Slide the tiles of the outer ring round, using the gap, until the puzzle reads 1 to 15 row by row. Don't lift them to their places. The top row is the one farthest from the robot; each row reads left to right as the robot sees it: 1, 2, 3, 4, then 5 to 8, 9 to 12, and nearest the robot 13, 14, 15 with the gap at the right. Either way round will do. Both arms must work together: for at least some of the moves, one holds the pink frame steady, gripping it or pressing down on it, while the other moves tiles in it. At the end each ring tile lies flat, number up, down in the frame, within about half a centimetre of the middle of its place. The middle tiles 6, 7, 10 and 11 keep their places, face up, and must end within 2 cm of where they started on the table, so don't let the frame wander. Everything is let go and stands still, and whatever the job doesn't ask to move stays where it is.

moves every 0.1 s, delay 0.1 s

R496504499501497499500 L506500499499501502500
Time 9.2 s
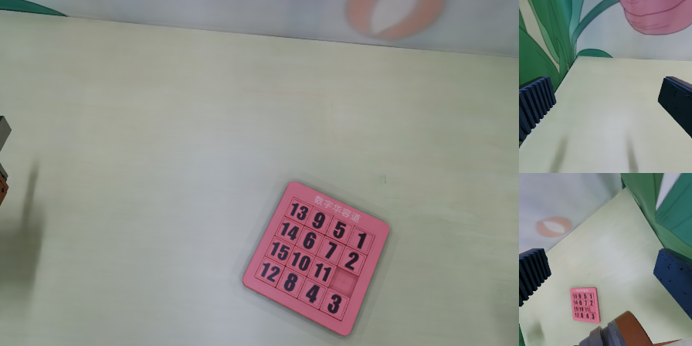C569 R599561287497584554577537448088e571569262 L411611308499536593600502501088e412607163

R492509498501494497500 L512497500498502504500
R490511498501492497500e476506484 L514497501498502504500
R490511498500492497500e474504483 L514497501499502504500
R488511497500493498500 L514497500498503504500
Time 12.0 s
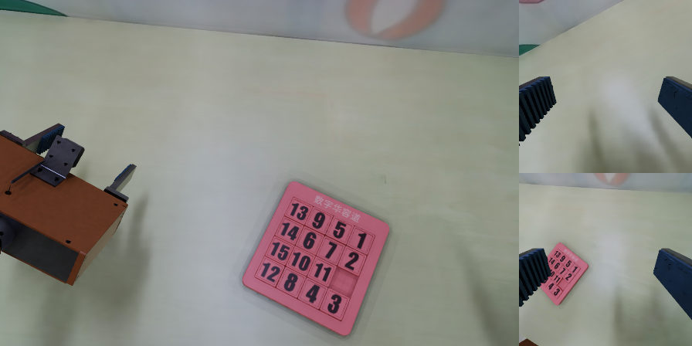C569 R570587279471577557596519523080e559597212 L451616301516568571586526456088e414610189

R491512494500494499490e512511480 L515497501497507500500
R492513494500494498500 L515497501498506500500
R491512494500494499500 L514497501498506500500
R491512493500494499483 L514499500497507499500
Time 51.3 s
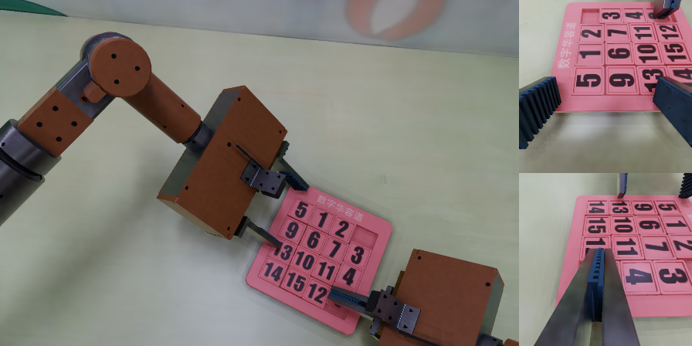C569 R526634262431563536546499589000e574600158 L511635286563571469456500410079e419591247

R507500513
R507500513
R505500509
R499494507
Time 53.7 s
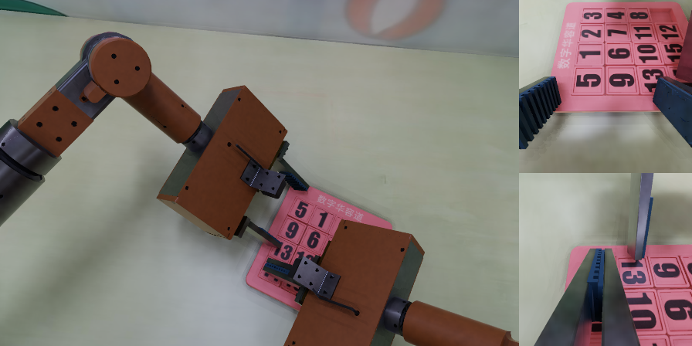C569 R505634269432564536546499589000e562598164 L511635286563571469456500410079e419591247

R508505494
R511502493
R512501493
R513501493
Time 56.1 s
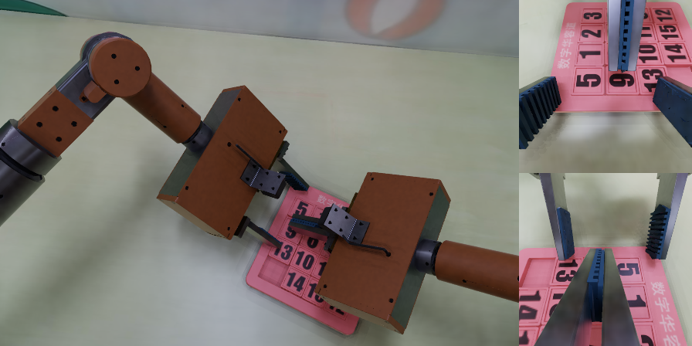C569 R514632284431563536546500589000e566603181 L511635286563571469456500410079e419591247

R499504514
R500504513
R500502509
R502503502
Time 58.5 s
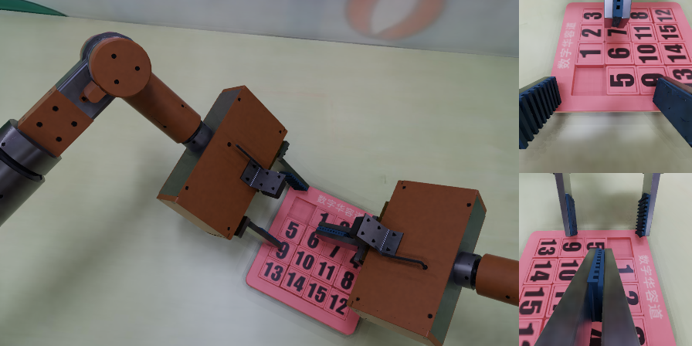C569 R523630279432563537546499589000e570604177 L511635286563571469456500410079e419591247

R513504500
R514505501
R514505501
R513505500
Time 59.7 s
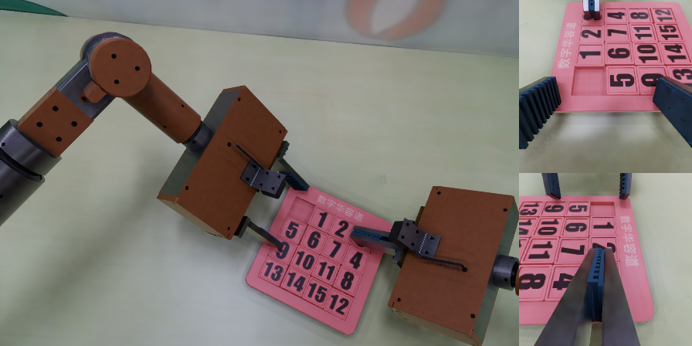C569 R533634280431563536546499589000e577606177 L511635286563571469456500410079e419591247

R488500506
R488501506
R487500506
R492500504
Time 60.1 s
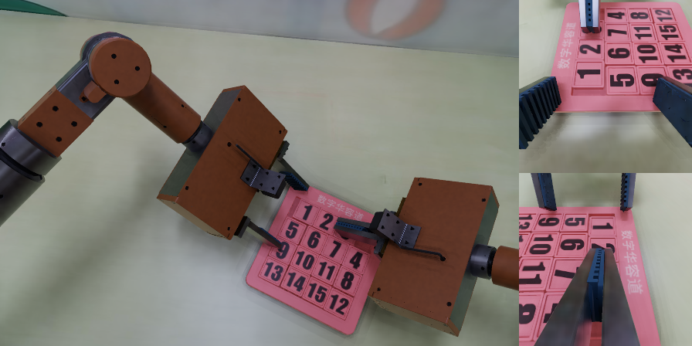C569 R528634283431563536546499589000e574605180 L511635286563571469456500410079e419591247

R494494505
R493487507
R494481494
R495477479
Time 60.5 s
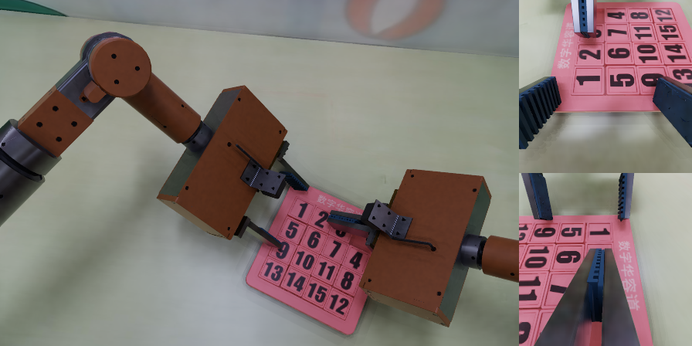C569 R526631283432564536546499589000e572605180 L511635286563571469456500410079e419591247

R497490479
R499501486
R500505487
R500505486
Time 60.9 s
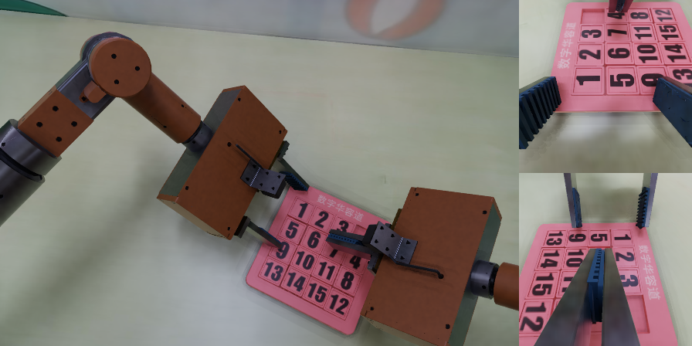C569 R525629275432564536546499589000e571603174 L511635286563571469456500410079e419591247

R500505486
R500505486
R500505486
R500505487
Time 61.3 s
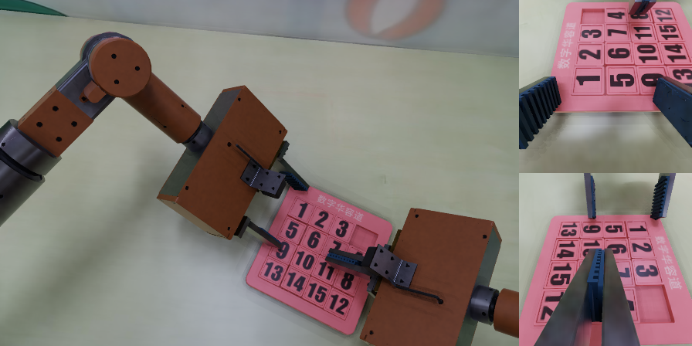C569 R525631270432564536546500589000e571602167 L511635286563571469456500410079e419591247

R500505487e496495486
R500504487e496494486
R499504487
R499505486
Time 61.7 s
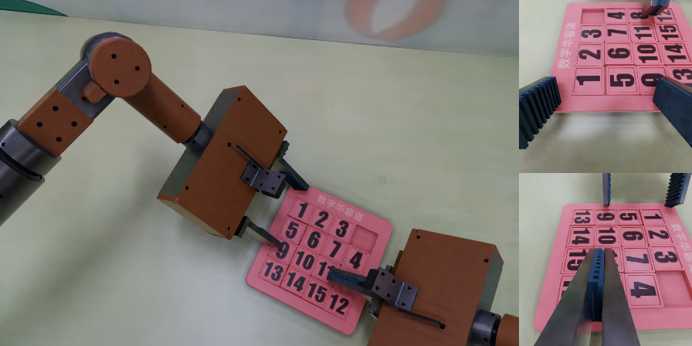C569 R525633264432564536546499589000e571600161 L511635286563571469456500410079e419591247

R500505486
R500505486
R500504489
R502505493
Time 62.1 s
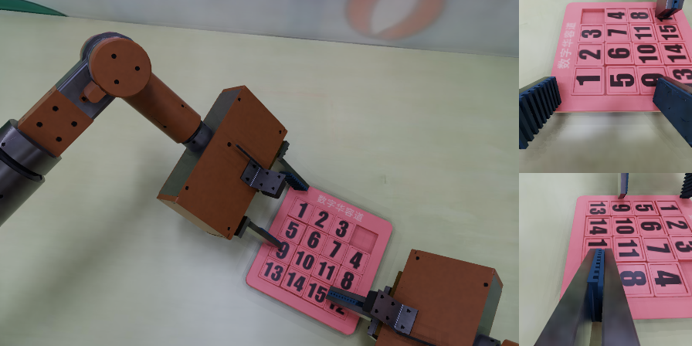C569 R525634259432564536546500589000e571599156 L511635286563571469456500410079e419591247

R503506496
R505504503
R507501509
R508500513
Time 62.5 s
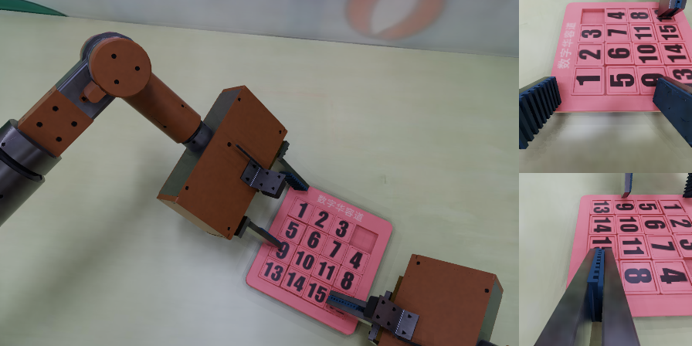C569 R526634260431563536546499589000e572599156 L511635286563571469456500410079e419591247

R507501513
R506500512
R506500511
R505500510
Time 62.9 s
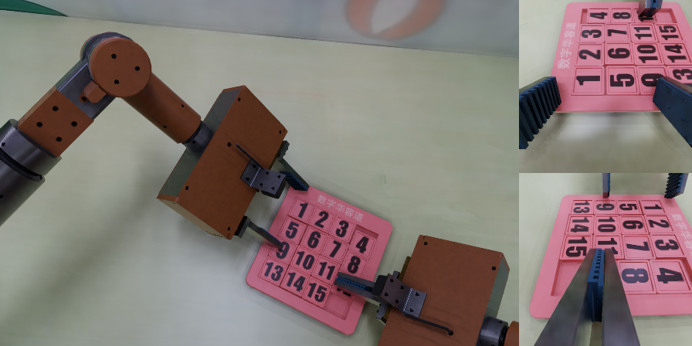C569 R528634265431563536546499589000e573601161 L511635286563571469456500410079e419591247

R500494508
R496488507
R490481507
R486477506
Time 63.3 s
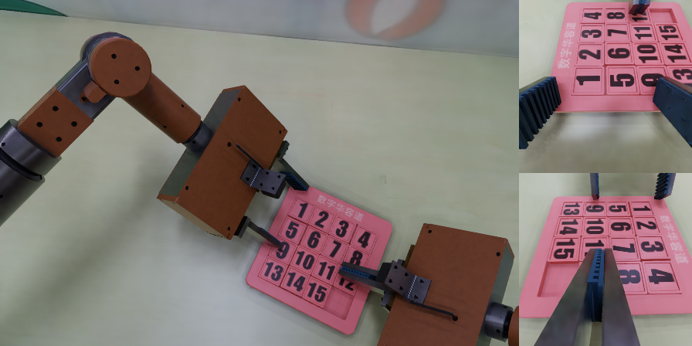C569 R528631268432564536546499589000e573602165 L511635286563571469456500410079e419591247

R491486503
R498497501
hold
hold
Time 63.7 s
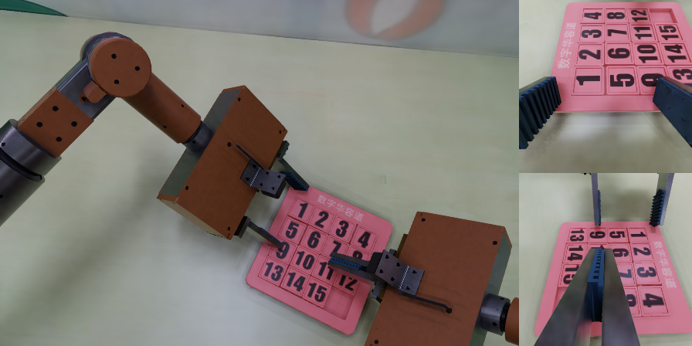C569 R525626269432563537546499589000e570602168 L511635286563571469456500410079e419591247

hold
R503495502 L499499500
R506490504 L499497500
R508489505 L499496500
R508489504 L499495500
R506491503 L500496500
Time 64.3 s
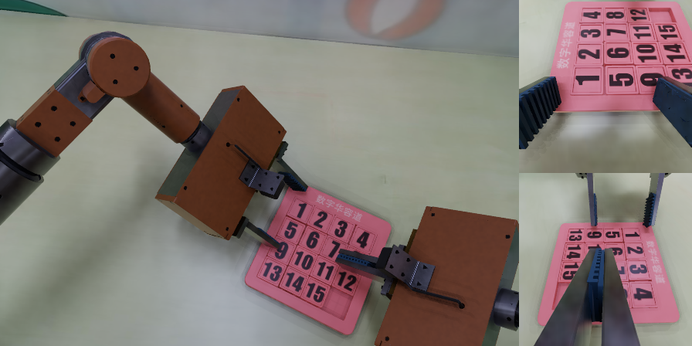C569 R528623270432564536546499589000e571603172 L511634286562572468455500411079e418590247

R515478508500500500540 L488480506500500500508
R525463513500500500540 L476463512500500500508
R524464515501500500540 L476464514
R521469513501501500540 L479470511
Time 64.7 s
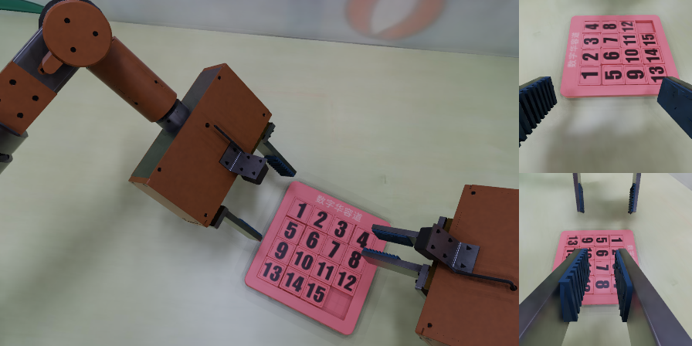C569 R536611274431564535546500589033e574605182 L503623289562572468454500411087e415588250

R515478510501501499540 L485479508
R510485507501500500540 L490486506
R505492503500500500530 L496492503
R501499501500500500518 L499498501
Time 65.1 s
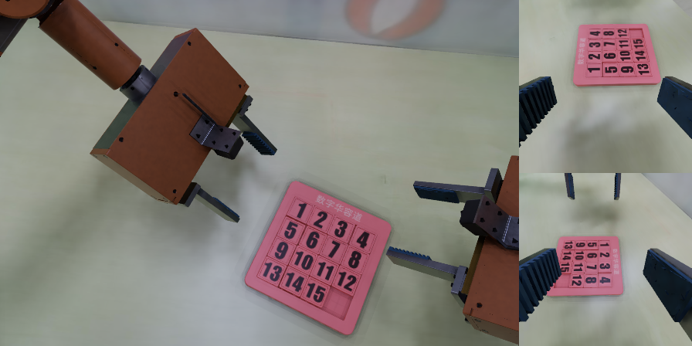C569 R540604277432564536546500589083e576606191 L499616291562572468455500411087e412585252

R500500500500500500506
hold
hold
hold
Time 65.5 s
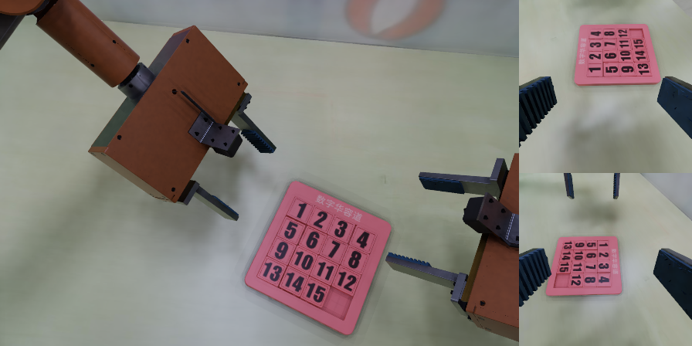C569 R540604276432564536546500589088e576606192 L499616291562572468455500411087e411585253

hold
hold
hold
hold
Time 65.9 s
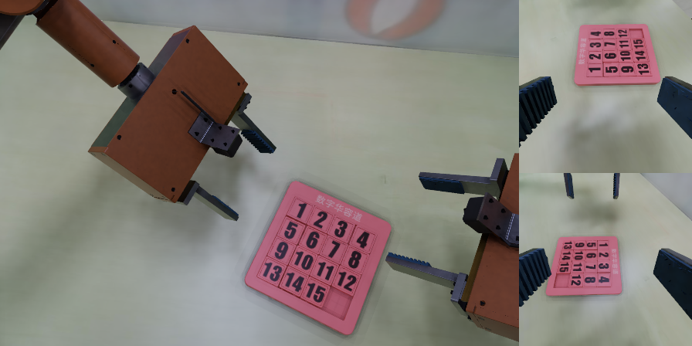C569 R540604276432564536546500589088e576606192 L499616291562572468455500411087e411585253

hold
hold
hold
hold
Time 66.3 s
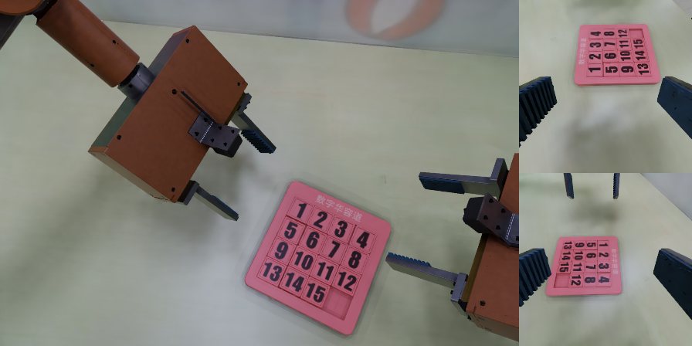C569 R540604276432564536546500589088e576606192 L499616291562572468455500411087e411585253

hold
hold
hold
hold
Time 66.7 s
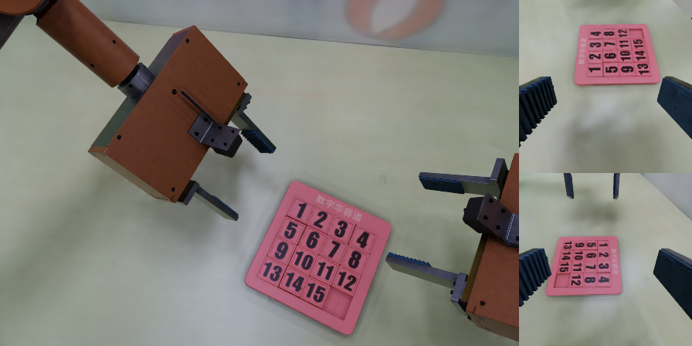C569 R540604276432564536546500589088e576606192 L499616291562572468455500411087e411585253

done
